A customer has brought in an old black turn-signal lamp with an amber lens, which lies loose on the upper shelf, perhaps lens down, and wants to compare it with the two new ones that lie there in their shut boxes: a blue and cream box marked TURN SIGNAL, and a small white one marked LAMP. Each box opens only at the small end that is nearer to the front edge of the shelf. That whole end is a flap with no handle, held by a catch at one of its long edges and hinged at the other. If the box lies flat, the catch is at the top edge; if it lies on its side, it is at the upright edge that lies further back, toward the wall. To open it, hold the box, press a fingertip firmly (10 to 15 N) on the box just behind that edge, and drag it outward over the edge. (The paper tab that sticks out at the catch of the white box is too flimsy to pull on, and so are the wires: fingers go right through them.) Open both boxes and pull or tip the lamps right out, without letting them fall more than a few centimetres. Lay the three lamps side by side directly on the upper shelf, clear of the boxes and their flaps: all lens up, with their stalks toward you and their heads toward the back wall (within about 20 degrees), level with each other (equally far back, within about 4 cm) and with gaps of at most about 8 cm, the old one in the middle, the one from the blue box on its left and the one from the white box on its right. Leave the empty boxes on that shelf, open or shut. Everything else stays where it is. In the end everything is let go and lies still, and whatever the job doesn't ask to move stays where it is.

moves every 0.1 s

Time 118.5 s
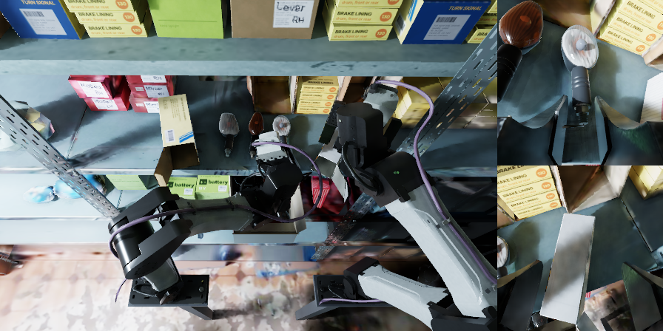C558 R565635358529537588594505466086 L527665364508510599591460497030

R501507464497486495500 L495472465499499506500
R501508474496490495500 L489464463500501507500
R502513485495494495500 L484458464502502508500
R501518494494497494500 L484457475504501503500
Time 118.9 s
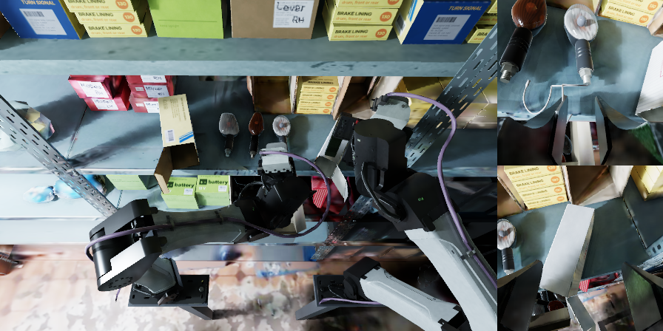C558 R565632350522534592597506475086 L525663353510516598597475494030

R501518496494498495500 L481456476505501502506
R501518497494499495500 L481459477504502503506
R501517498494499496500 L481459475504503503500
R501514498495499497500 L486461483505501498500
